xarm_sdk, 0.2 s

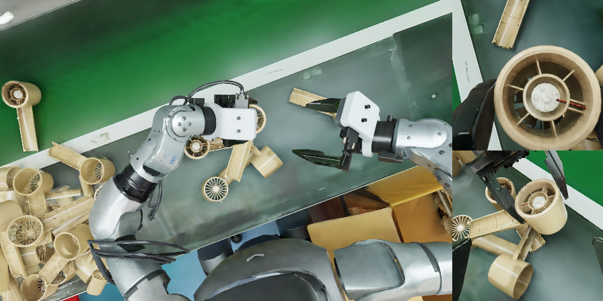R 209 -150 194, 42 74 -53, 74 -62 -28, 80. L 259 -78 119, -17 -76 -63, -92 35 -17, 56. Camera 222 -10 699, -1 0 -100, -33 -94 0
right.set_servo_cartesian([208.8, -149.9, 194.4, -152.7, -53.0, 27.7])
right.set_gripper_position(827)
left.set_servo_cartesian([258.9, -78.4, 118.7, -164.9, -49.3, -122.5])
left.set_gripper_position(585)

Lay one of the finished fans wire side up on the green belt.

right.set_servo_cartesian([208.8, -150.0, 194.5, -152.7, -53.0, 27.6])
right.set_gripper_position(831)
left.set_servo_cartesian([259.0, -78.3, 118.5, -164.8, -49.3, -122.5])
left.set_gripper_position(387)
